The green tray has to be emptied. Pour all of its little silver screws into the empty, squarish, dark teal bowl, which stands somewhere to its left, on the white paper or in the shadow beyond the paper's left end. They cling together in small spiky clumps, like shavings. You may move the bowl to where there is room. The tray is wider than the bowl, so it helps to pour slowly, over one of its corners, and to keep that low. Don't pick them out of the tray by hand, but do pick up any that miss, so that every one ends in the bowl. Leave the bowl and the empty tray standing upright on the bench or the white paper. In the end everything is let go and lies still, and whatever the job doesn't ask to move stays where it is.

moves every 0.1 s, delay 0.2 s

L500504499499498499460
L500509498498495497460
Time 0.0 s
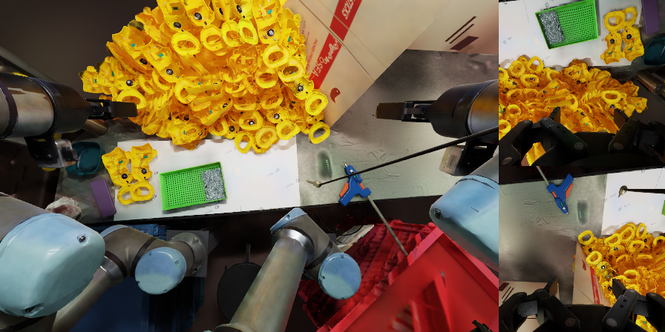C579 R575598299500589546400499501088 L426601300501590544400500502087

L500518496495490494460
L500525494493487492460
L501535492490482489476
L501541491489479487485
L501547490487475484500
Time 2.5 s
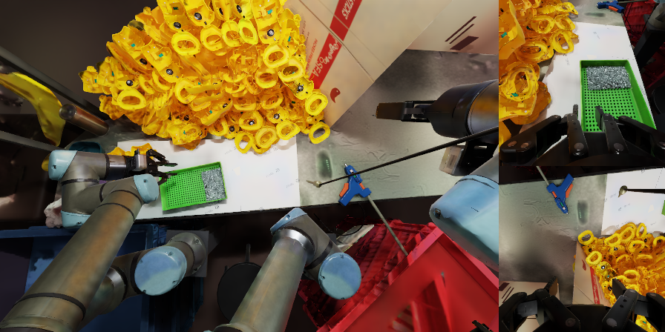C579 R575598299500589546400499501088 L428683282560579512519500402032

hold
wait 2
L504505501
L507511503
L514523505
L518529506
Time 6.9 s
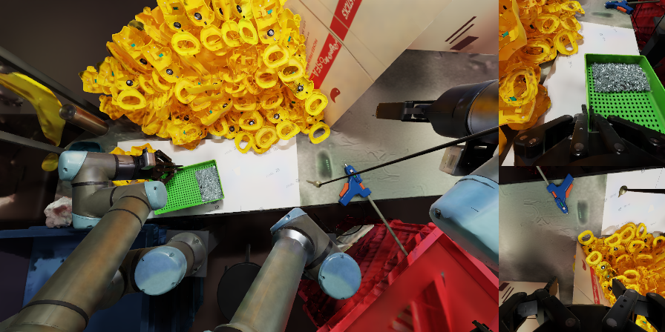C579 R575598299500589546400499501088 L429680283553583516529500404004

L451474491497481512495
L449474491497480512495
L447474493497479512495
L447475493498479512495
L447475494498479513495
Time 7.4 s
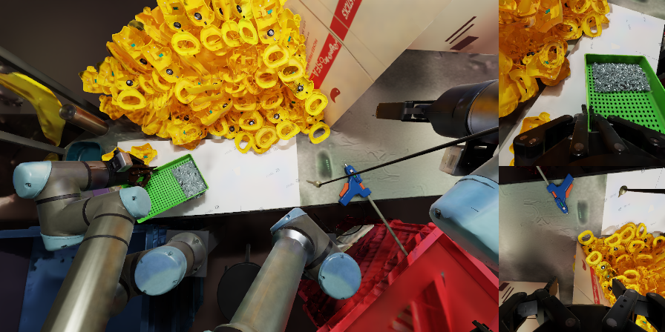C579 R575598299500589546400499501088 L407670279530592525556504418004

L447476494497479512495
L448476495497479512495
L448476495497479512495
L448477495497479513495
L448477495497479513495
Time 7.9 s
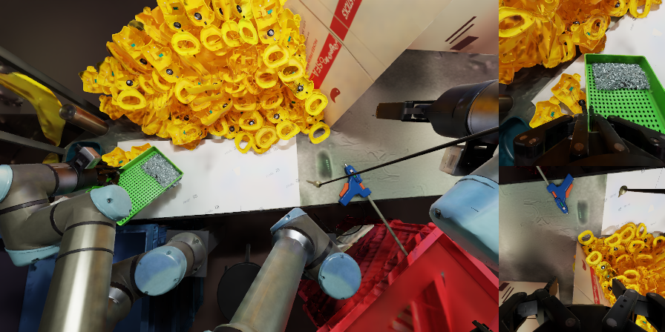C579 R575598299500589546400499501088 L386660278506596527577513437004

L449479495497479513495
L449480494497479512495
L449482493497479513495
L449482492497479513495
L449485489497480514495
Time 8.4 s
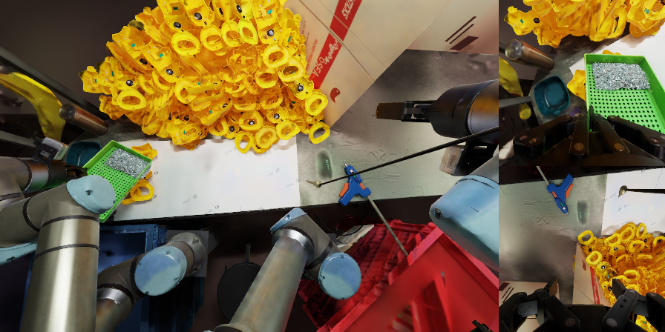C579 R575598299500589546400499501088 L362650276478595521589528464004

L448485487498480513495
L447489482498480514495
L446489479499480515495
L448494473499482515495
L449495470500483514495
